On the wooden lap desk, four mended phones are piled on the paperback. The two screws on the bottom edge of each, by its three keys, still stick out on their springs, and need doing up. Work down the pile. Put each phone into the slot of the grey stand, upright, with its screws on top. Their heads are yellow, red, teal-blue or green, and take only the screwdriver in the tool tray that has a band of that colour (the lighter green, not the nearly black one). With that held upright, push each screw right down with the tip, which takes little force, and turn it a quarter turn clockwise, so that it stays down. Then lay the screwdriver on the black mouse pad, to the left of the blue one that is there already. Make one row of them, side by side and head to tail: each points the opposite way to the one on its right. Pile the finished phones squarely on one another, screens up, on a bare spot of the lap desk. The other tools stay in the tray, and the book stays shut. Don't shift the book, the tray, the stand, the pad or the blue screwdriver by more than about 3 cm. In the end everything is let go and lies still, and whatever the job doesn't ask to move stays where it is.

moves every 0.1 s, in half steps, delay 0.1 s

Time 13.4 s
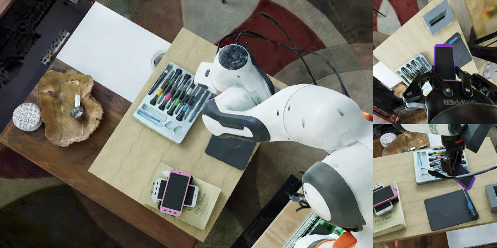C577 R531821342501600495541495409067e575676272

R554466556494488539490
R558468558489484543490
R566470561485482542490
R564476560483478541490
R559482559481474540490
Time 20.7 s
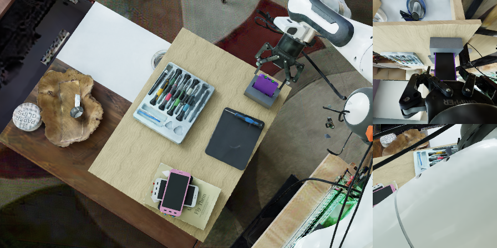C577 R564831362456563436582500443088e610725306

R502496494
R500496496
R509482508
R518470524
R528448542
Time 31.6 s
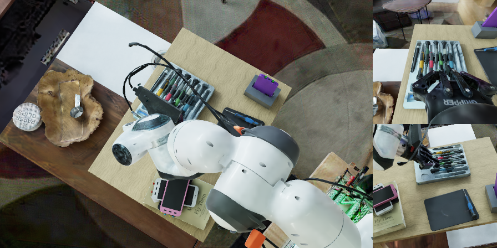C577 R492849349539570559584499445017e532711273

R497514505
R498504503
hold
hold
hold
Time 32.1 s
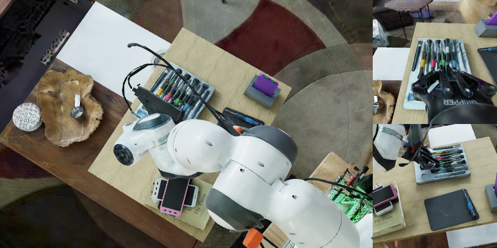C577 R491850350538571560585500447017e532712273

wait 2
R500500500500500500484
R500498500500500500484
R500500500500500500487
R501500498500500500490
R501494498500500500490
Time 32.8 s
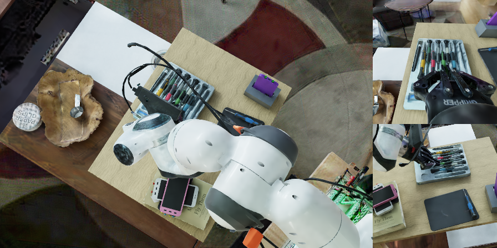C577 R491850350538571560585500447011e532712273

R501490498500500500490
R501478498
R501464498
R501452498
R502440497
R503442495
R505448492
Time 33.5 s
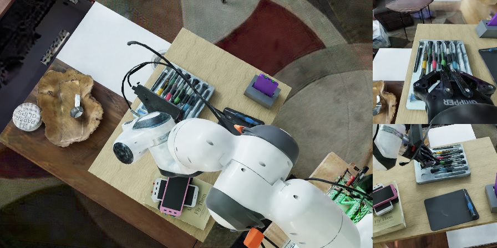C577 R490849351537571560585502447011e533712273

R510458488
R514464485
R515466484496500495490
R515466484496500495490
R513468487
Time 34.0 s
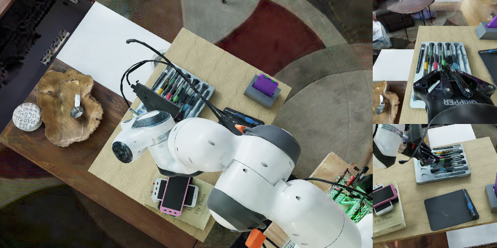C577 R490846351536571561585502447011e533710273

R510474488
R508484491
R507492493
R504500498
R502504501
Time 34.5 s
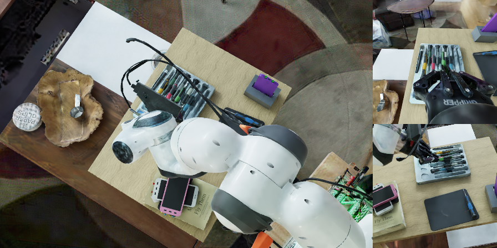C577 R491842350537571560585500447011e535706272

R501506503
R498506503
R498506503
R496506502
R496506502
R496506502
R495504504
R495504504
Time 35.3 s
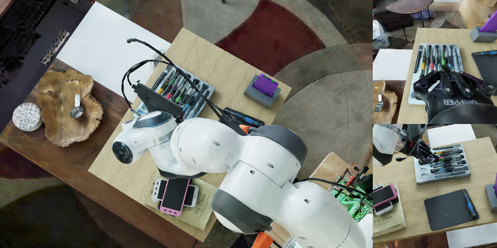C577 R492842349538571559585499447011e535706272

R495502504
R495500504
R496500502
hold
hold
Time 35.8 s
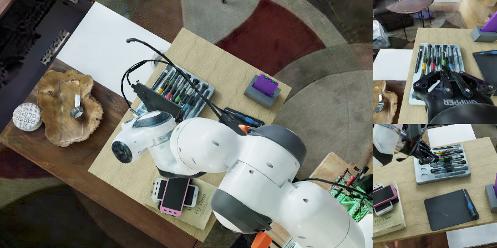C577 R491843350538571560585500447011e535706272

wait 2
R512480503495500504490
R523462505488500507490
R547434509476500515490
R567410510464498522490
R586396507457496530490
R596388502453494532490
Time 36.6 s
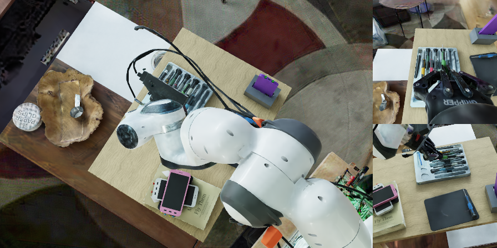C577 R496837353535579551583498445011e542700275

R599390494452494534490
R596394488454492535490
R591400484454492535490
R588404485457492534490
R585408490460492533490
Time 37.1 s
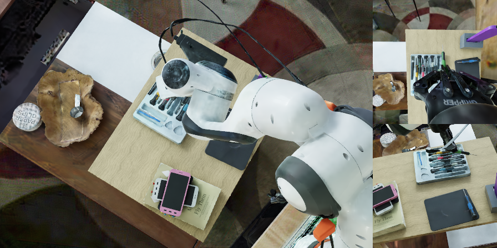C577 R513819357518596522584497445011e566683277

R587410494461492532490
R591414494461492527490
R590416496459494526490
R587418501458494525490
R584418509458494525490
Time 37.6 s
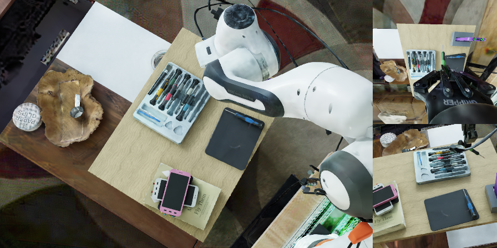C577 R529803358498600493585498447011e582676274

R583424515458494528490
R581428518458496528490
R578438524457496530490
R577448528456496529490
R575460531456498529490
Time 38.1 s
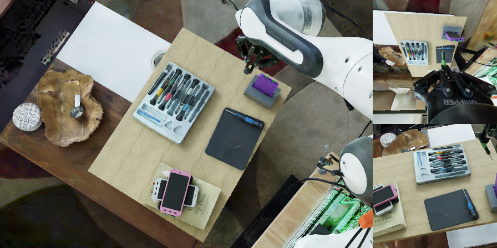C577 R546788359482592465586498450011e591678278

R571472534459498526490
R556486531468498520490
R548502528473500516490
R539510525477500514490
R535512523481500511490
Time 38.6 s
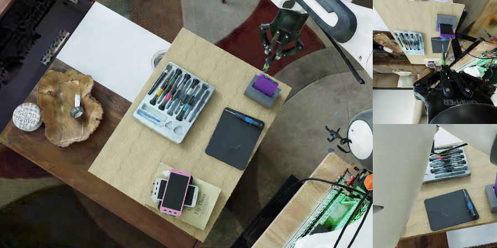C577 R558783361470578445587499451011e599689289

R530512519485500509490
R524514518490500505490
R518516516
R516518512
R515520510
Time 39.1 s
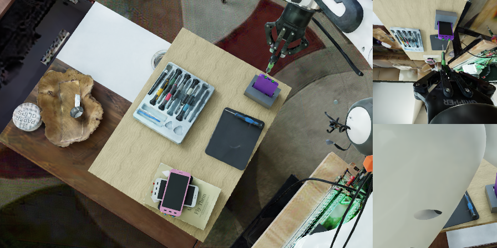C577 R561785363466571438588500452011e602697295

R515516507
R515514507
R515516507
R515512507
R515512507
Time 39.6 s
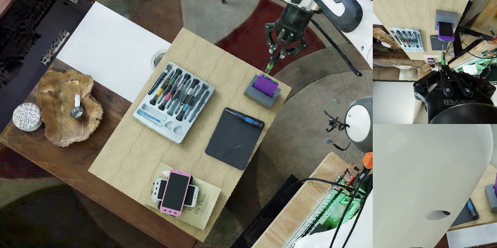C577 R561787363466570437588500452011e602699297

R515510507
R513508509
R513508509
R513508509
R513508509
R510508506
R507506504
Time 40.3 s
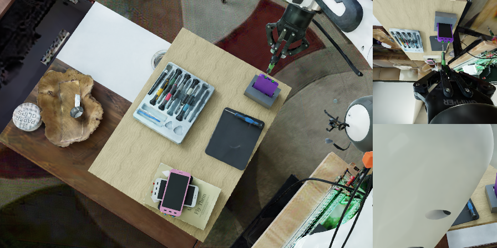C577 R562788364466570438587499451011e602699297

R503504502
hold
hold
hold
hold
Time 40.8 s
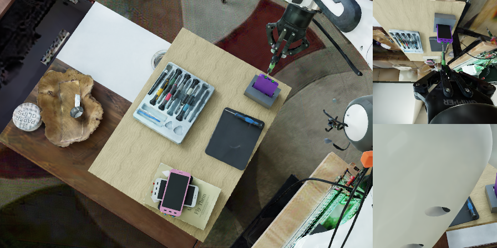C577 R562789364467571438588499452011e602700297

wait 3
R497500501
R494500501
R494502501
R494502501
R496502500
R496504500
R496504500
R496504500
R496502500
hold
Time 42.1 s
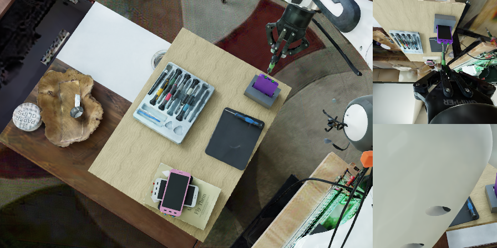C577 R562789364467571438588499452011e602700297

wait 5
R498500499
R498502499
hold
hold
R498504499
R498504499
R498504499
R499504497
R501504498e511506502
R501504498e513506501
R501504498
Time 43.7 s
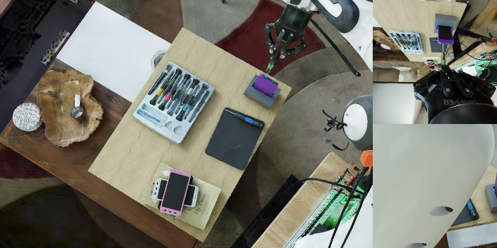C577 R561790364467571438588499452011e602700297

R503504499
R506504499
R506502499
R503502499
R503500499
hold
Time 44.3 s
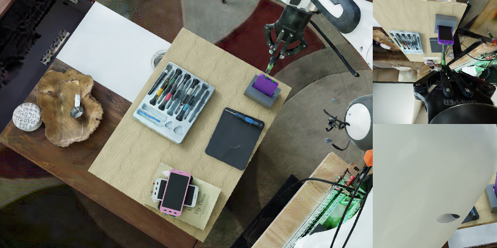C577 R561791364467571438588499452011e603701298

hold
hold
hold
hold
hold
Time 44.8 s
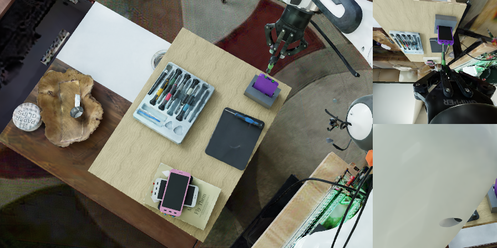C577 R562791364467571438588499452011e603701298

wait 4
R501502498
hold
R501504498
R501504498
R501508498
R504512498
R504510498499504502490
R504508498499508502490
R504506498499516502490
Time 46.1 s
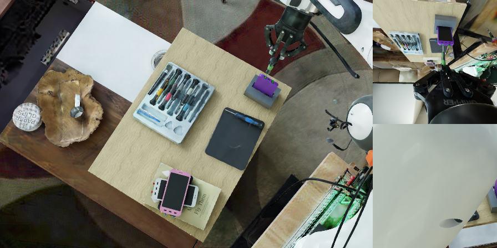C577 R562792364467571438587499451011e604701297

R502506497499524502490
R500506496499532502490
R502506494500536500490
R500506493500536500490
R501506491502538501490
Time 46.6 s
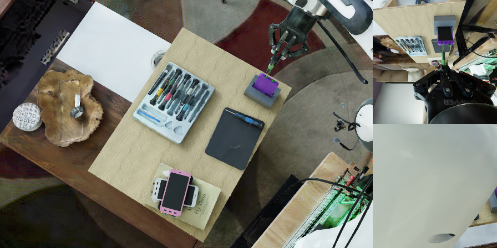C577 R562792365457570443579498439011e607698295

R499506490502538501490
R499506490502538501490
R499506490500538500490
R499506490501538498490
R499506490501538498490
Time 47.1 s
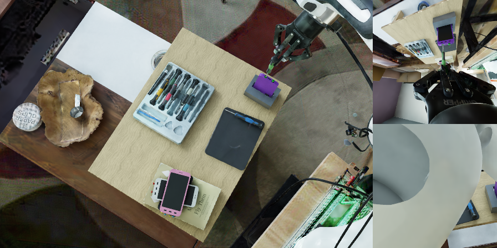C577 R563792365446570454563499423011e609691289

R499506490501538498490
R501506491503538499490
R501506491503538499490
R504506490501538498490
R504506490501538498490
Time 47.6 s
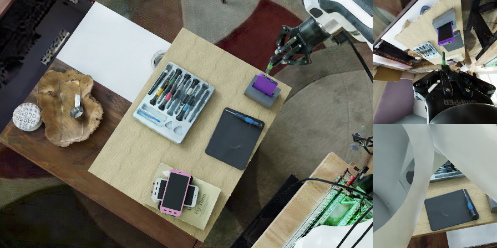C577 R562792364437570467545499411011e610684283

R504506490501538498490
R504506490501538498490
R506506490501538498490
R506506490501538498490
R506506490501538498490
